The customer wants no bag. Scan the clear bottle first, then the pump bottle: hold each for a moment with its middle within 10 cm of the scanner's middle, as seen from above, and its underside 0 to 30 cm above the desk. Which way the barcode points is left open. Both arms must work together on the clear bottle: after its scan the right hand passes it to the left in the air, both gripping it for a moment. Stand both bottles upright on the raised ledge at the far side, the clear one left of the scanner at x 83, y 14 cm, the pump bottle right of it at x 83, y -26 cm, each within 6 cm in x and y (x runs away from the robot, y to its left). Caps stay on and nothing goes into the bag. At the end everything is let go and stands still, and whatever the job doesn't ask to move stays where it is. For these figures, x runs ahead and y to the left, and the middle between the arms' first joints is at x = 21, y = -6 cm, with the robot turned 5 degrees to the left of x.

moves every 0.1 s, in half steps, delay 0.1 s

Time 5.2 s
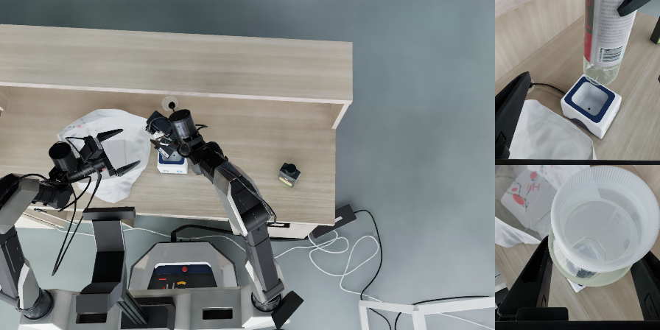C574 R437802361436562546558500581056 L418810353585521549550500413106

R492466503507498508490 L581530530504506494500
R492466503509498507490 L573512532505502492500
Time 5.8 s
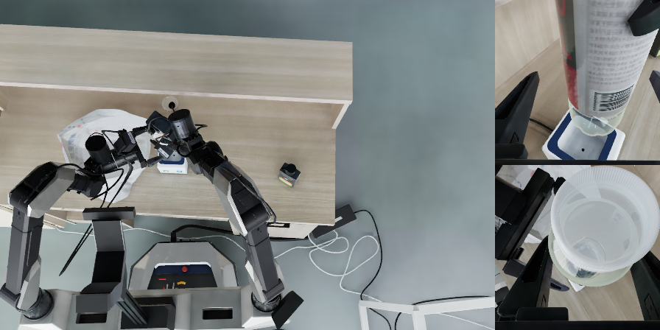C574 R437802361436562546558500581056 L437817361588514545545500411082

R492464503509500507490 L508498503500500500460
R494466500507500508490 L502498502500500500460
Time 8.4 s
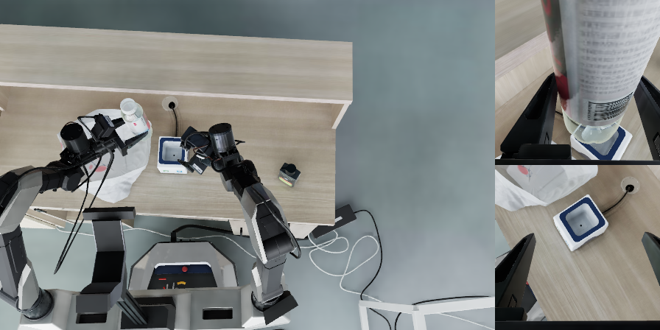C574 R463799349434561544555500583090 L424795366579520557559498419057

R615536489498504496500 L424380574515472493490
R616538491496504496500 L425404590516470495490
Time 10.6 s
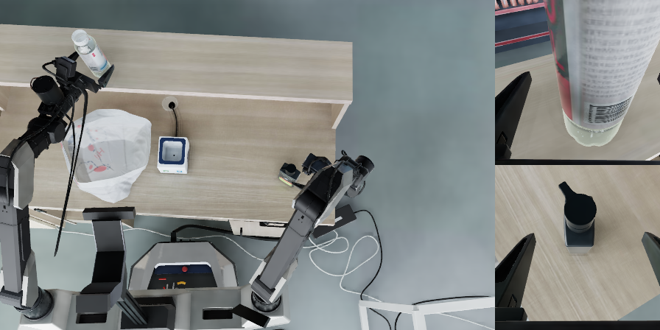C574 R543834341438567541555499583090 L392788412546513588589500454105

hold
L496502502
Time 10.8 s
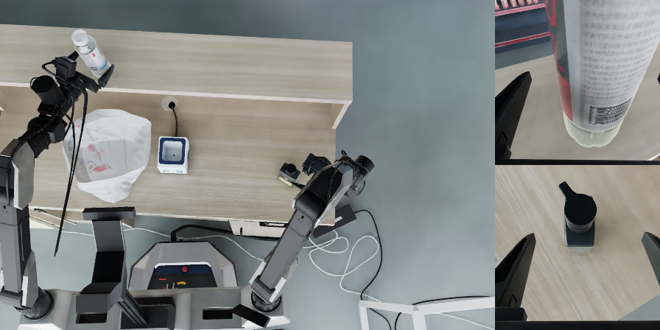C574 R543834341438567541555499583090 L392787412546513588589500454105

hold
hold
hold
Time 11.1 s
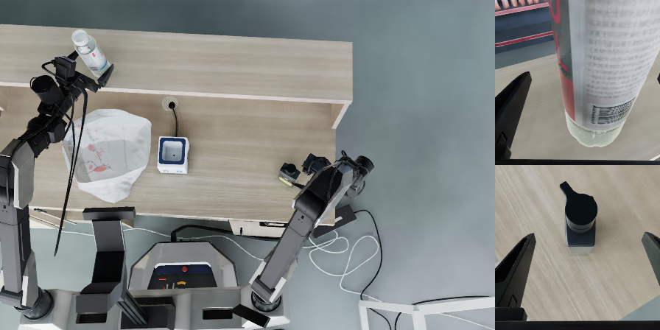C574 R543834341438567541555500583090 L392788412545513588589500454105

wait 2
R492518503502498504500 L493498485
R487536507505496508500 L485496467
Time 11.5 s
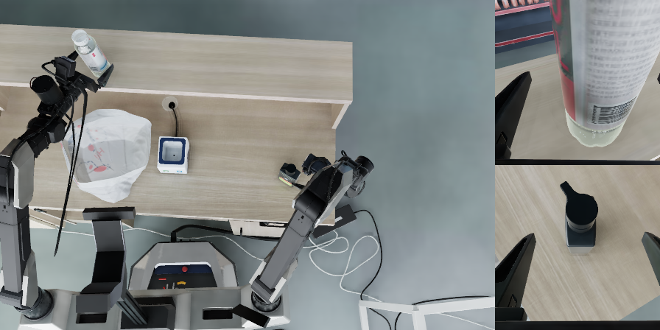C574 R543834341438567542555499583090 L392788412545513588589500454105

R475560510507494513500 L472492446
R469578510507494515500 L465484433
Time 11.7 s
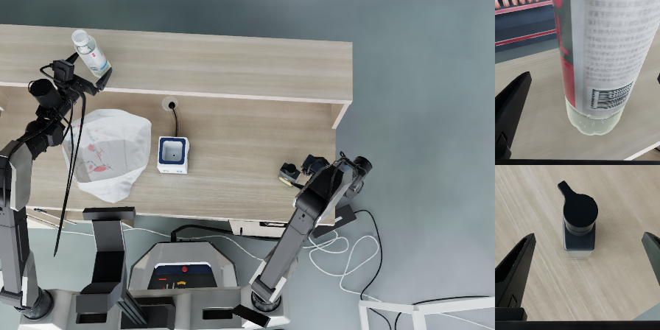C574 R541838342436564543554498584090 L390788409545514588589500454105

R465580509505496516500 L460484423
R467572509503496516500 L459486419
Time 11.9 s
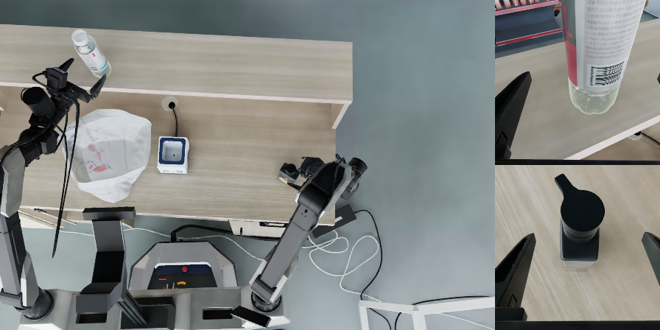C574 R539845344432559544552497585090 L386787402545513588589500454105

R472554506503496512500 L464488427
R480540506501498510500 L467490434
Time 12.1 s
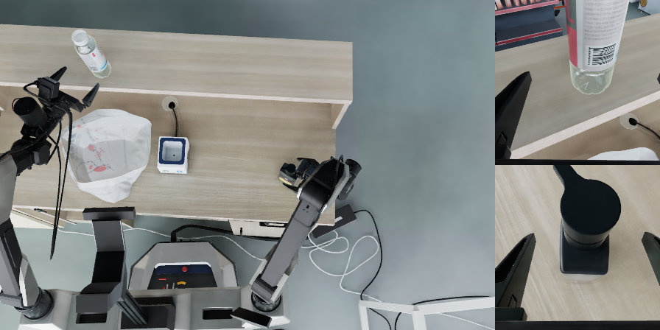C574 R536851345429555544551498586090 L383785395545513588589500454105

R488522503498500506460 L476494452
R494508500498500502460 L483496465
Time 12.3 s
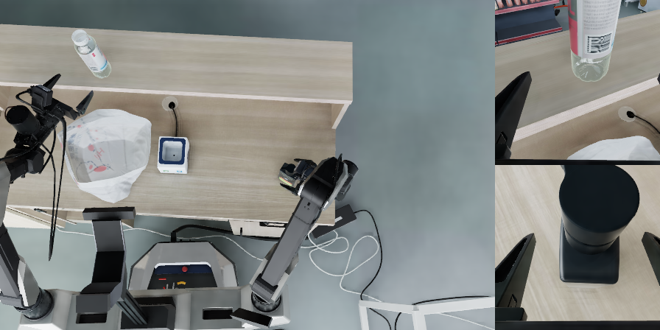C574 R534854345427553544551499586082 L380784389545513588589500454105

R496502500500500500460 L492496481
R498500500500500500460 L497498490
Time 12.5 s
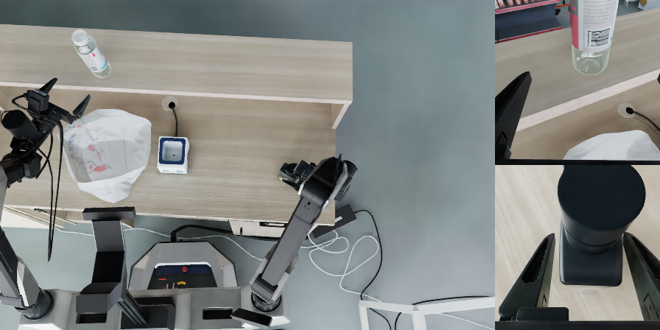C574 R534855345427553544551500586050 L378784387545514588589500454105

R498498500500500500460 L500498496
R498498502500498500465
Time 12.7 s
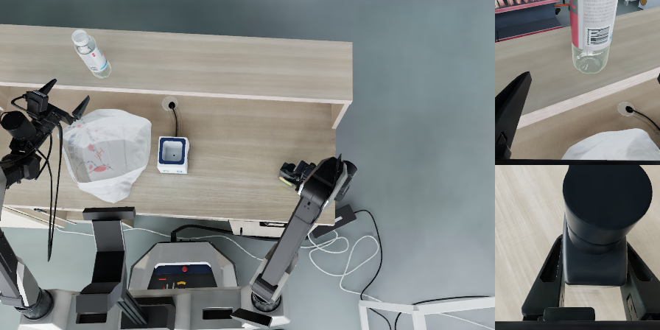C574 R534855345427553544552500586036 L378784386545514588589500454105

R498498502500498500465
R498500500500500500465
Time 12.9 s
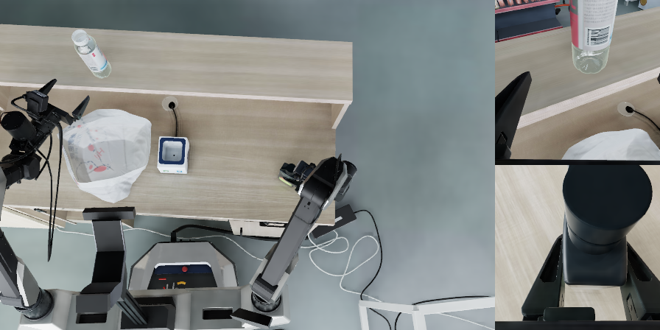C574 R534855345427553543552501586036 L378784386545514588589500454105

hold
hold
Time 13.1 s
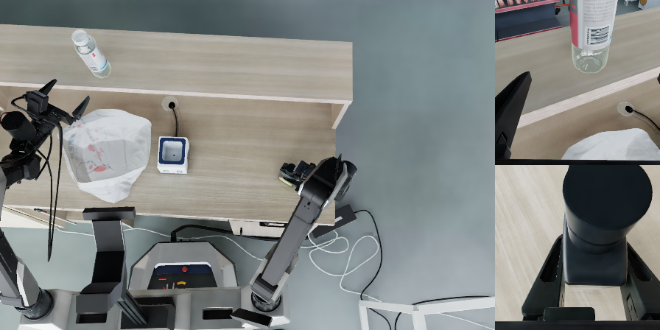C574 R534855345427553544551500586036 L378784386545514588589500454105

hold
hold
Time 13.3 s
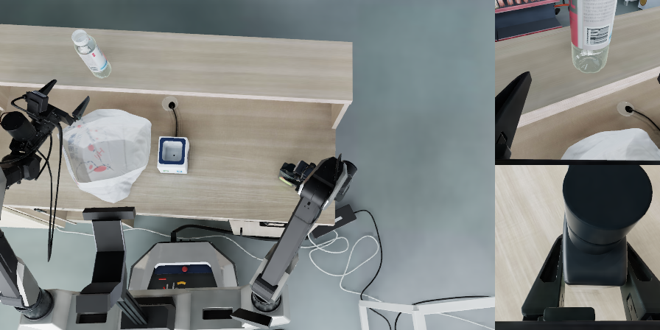C574 R534855345427553544551500586036 L378784386545514588589500454105

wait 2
R498478502
R498458502
R492424505
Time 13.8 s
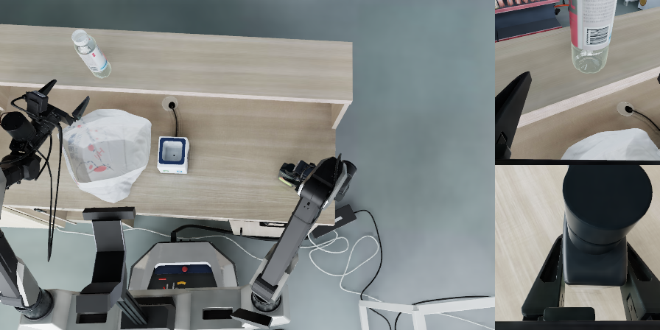C574 R533854344427553543551502586036 L378784386545513588589500454105

R487402507
R459394515506502498490
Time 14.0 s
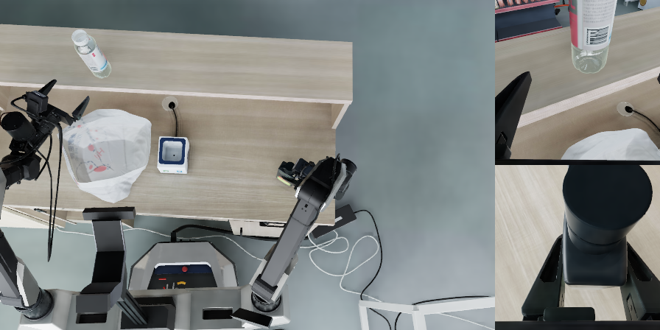C574 R532847344427553542551503586036 L378784386545513588589500454105

R433396519506504498490
R401422518508502497490
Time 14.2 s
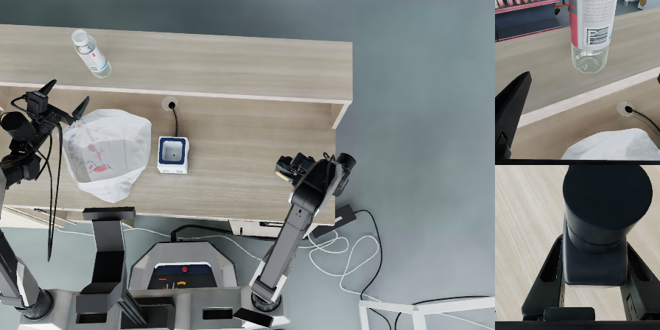C574 R528838346428554544554503584036 L378784386545513588589500454105

R391446517508502497490
R379464516508502497490
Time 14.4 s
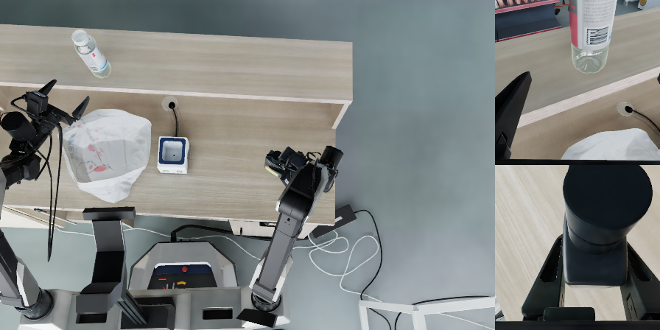C574 R519832348430554546556503583036 L378784386545513588589500454105

R373472516508502499490
R367474515508500499490
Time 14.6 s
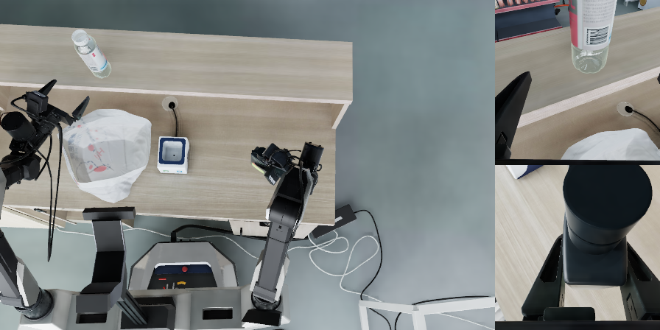C574 R507830351432554549559502581036 L378784386545513588589500454105

R367476515506502500490
R365476517506502502490
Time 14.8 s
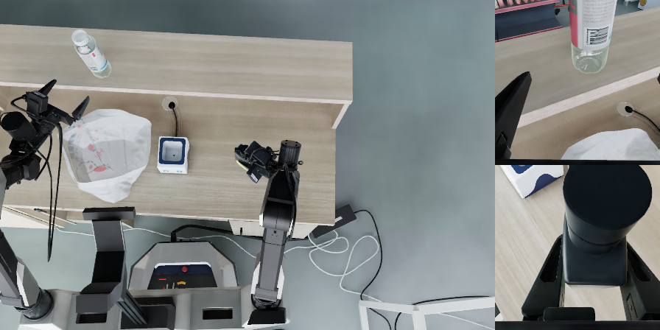C574 R495829352433555550561502579036 L378784386545513588589500454105

R365474519506500502490
R365476517504500502490
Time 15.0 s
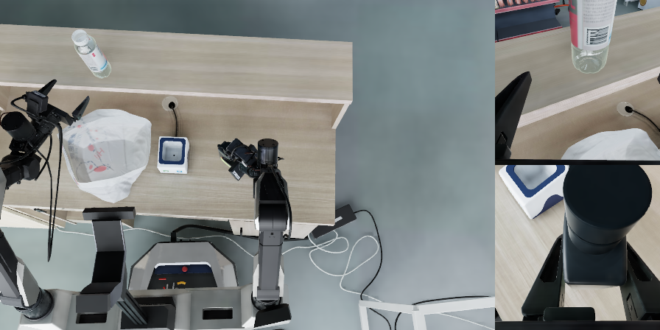C574 R483827354435555553563501577036 L378784386545513588589500454105

R363476519504502502490
R363478521504502504490
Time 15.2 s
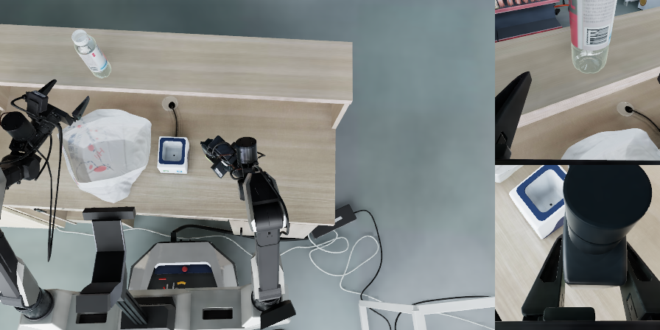C574 R470826356437555554565501576036 L378784386545513588589500454105

R365480521504502504490
R383482519
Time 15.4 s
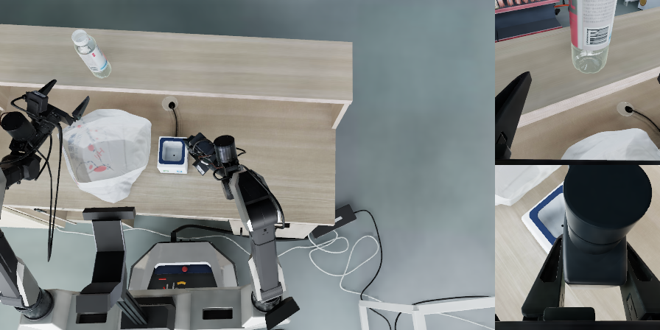C574 R458824358438555556567501574036 L378784386545513588589500454105

R399486516502500502490
R431488513
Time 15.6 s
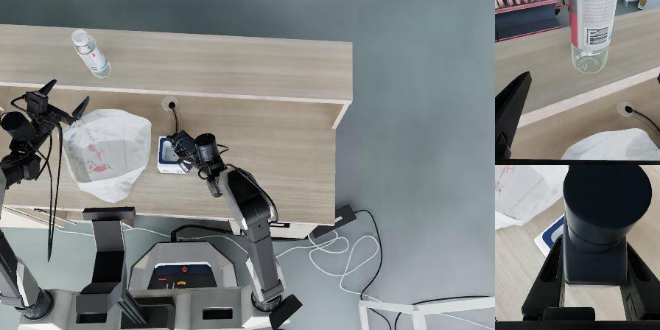C574 R447823359438555556567501574036 L378784386545513588589500454105

R451490510502502502490
R477492508
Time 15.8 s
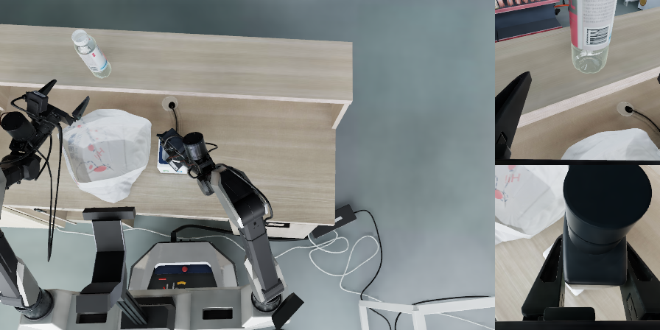C574 R441823360438555557568501573036 L378784386545513588589500454105

R488490505
R498490504
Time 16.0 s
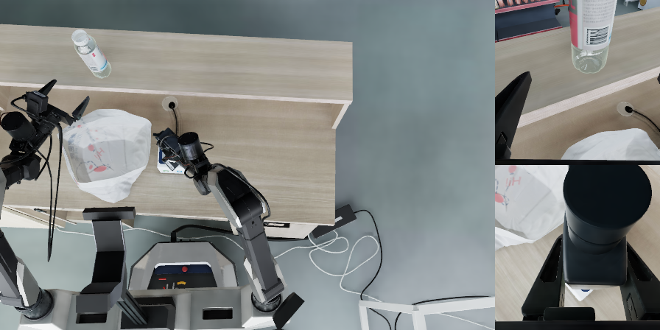C574 R439823360439555557568500573036 L378784386545513588589500454105

R498488506
R498486506
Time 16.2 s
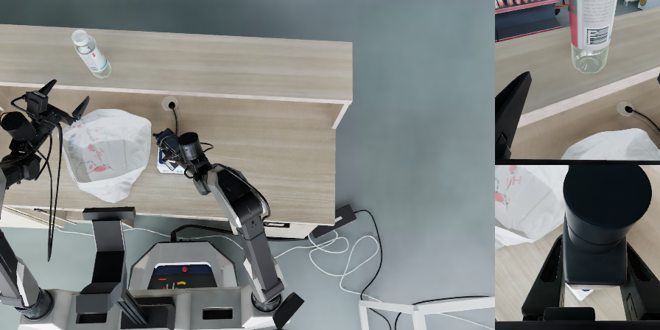C574 R439823360439555557568501573036 L378784386545513588589500454105

R498484506
R498484506
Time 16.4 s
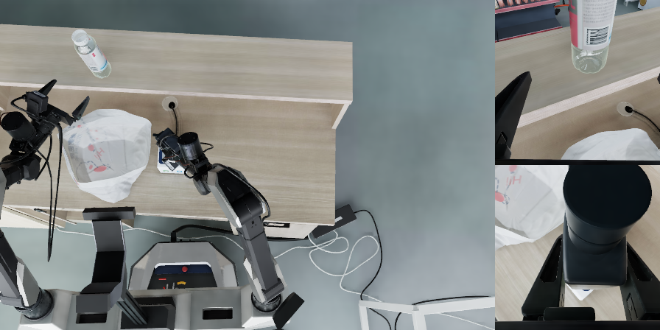C574 R439823360439555556568501573036 L378784386545513588589500454105

R498484506
R498484506
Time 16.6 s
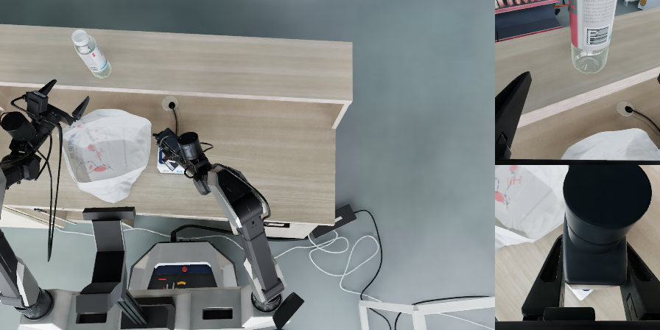C574 R439823360439555556568501573036 L378784386545513588589500454105

R498484506
R505464510504502502490
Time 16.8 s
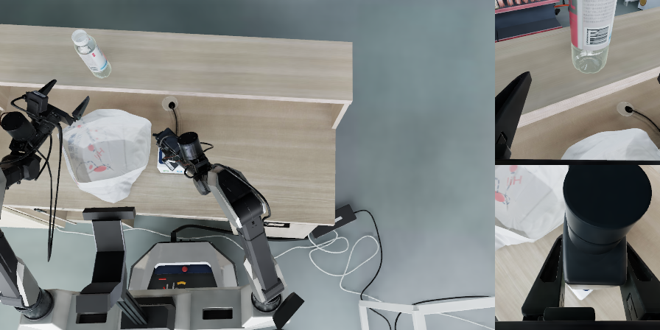C574 R439823360439555556568501573036 L378784386545513588589500454105

R511444515504506502490
R522408522506510504490
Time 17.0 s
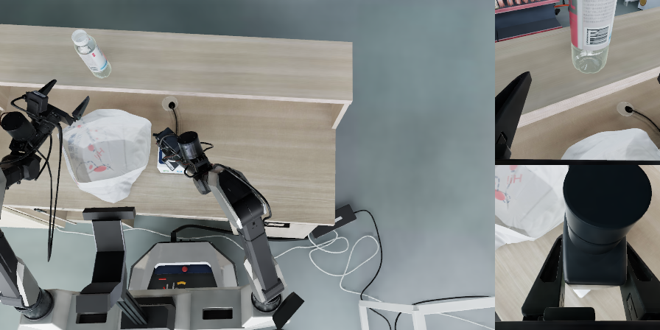C574 R440821360440556556569501573036 L378784386545513588589500454105

R528386526506512506490
R539364531508514505490
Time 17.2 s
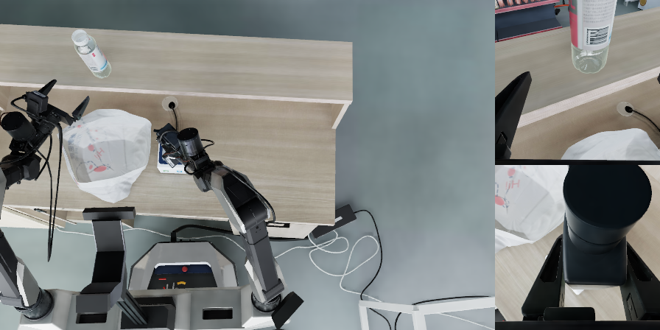C574 R442815361441557558571501571036 L378784386545513588589500454105

R543354535508516503490
R556356546508522503490
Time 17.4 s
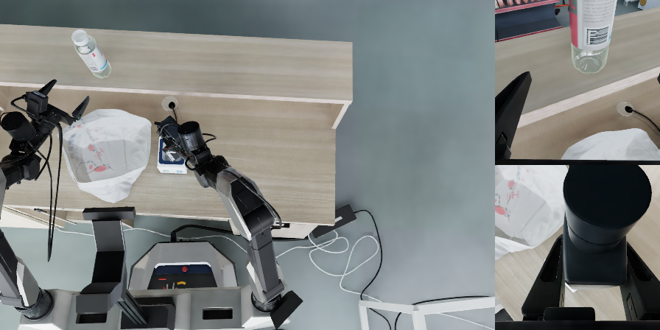C574 R445804363444557560573501568036 L378784386545513588589500454105

R565364555508524505490
R580390570508528503490
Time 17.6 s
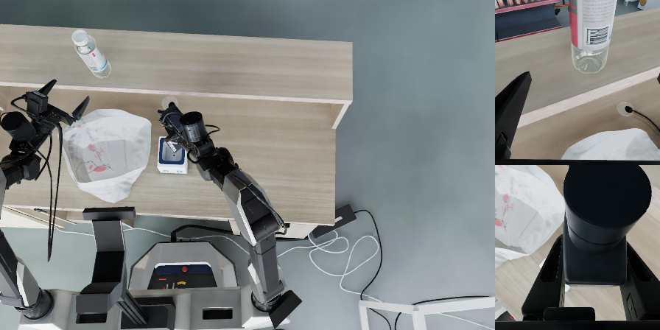C574 R450792367448556564578501563036 L378784386545513588589500454105

R589410579508532501490
R595442591506534502490
